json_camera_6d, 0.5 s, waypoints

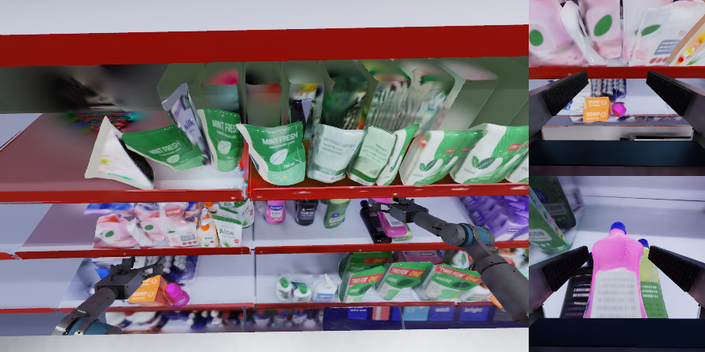R 465 91 1006, -7 -17 98, 99 -9 6, 93. L -381 274 839, 0 -7 100, 100 -2 0, 92. Base. Camera 848, -1 -71 -71
{"right": {"position": [0.465, 0.091, 1.006], "rotation": [-0.079, -0.981, -0.176, 0.994, -0.090, 0.056], "gripper": 0.093}, "left": {"position": [-0.381, 0.274, 0.839], "rotation": [-0.019, -0.997, -0.073, 1.000, -0.019, -0.003], "gripper": 0.092}, "base": [0.000, 0.000, 0.000]}

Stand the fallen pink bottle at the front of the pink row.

{"right": {"position": [0.462, 0.095, 1.017], "rotation": [-0.070, -0.982, -0.176, 0.995, -0.081, 0.053], "gripper": 0.089}, "left": {"position": [-0.381, 0.274, 0.839], "rotation": [-0.019, -0.997, -0.074, 1.000, -0.018, -0.003], "gripper": 0.092}, "base": [0.000, 0.000, 0.000]}
